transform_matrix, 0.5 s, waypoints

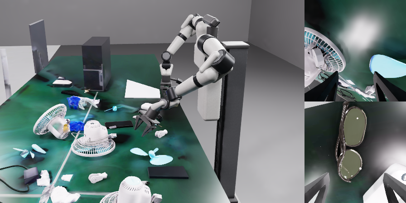R 175 -358 77, -1 0 -100, 19 98 0, 73. L 387 264 108, 55 1 -83, -63 66 -41, 49. Camera 477 1802 824, -9 -93 -34, -100 10 0
right matrix: -0.982 0.189 -0.008 0.175 0.189 0.982 0.001 -0.358 0.008 0.000 -1.000 0.077; gripper: 0.073
left matrix: -0.547 -0.630 0.551 0.387 -0.750 0.661 0.011 0.264 -0.371 -0.408 -0.834 0.108; gripper: 0.049

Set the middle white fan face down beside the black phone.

right matrix: -0.982 0.188 -0.008 0.175 0.188 0.982 0.001 -0.358 0.008 0.000 -1.000 0.077; gripper: 0.072
left matrix: -0.754 -0.496 0.430 0.460 -0.555 0.832 -0.012 0.246 -0.352 -0.248 -0.903 0.143; gripper: 0.065
